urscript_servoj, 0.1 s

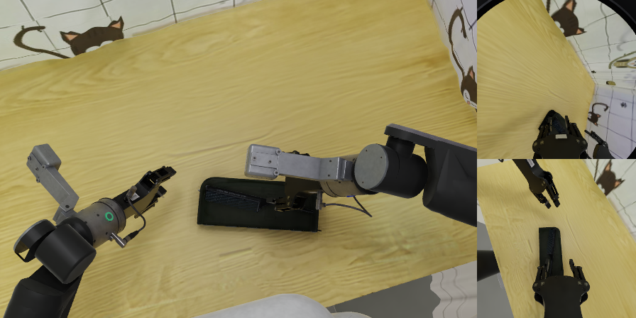R joints 18 69 -38 -135 42 57 18, 306 -118 123, 28 43 -86, 90 -43 7, 53. L joints -3 38 24 -121 -131 20 59, 366 65 101, 37 -59 -72, 37 -62 69, 37. Camera 110 9 1078, 26 -8 -96, -29 -96 0
servoj([0.3067, 1.1998, -0.6709, -2.3487, 0.7387, 1.0021, 0.3135]) # right
rq_move(62) # right
servoj([-0.0534, 0.6694, 0.4220, -2.1171, -2.2907, 0.3536, 1.0382]) # left
rq_move(122) # left

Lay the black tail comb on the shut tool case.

halt
